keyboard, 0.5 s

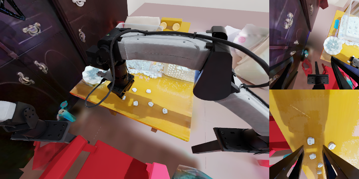R -64 384 260, -1 100 3, 53 -2 85, 47. L -425 106 385, 1 87 50, 100 2 -5, 98. Camera 424, -3 81 59, 100 3 0

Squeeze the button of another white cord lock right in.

R> a1 f13 s4 q1
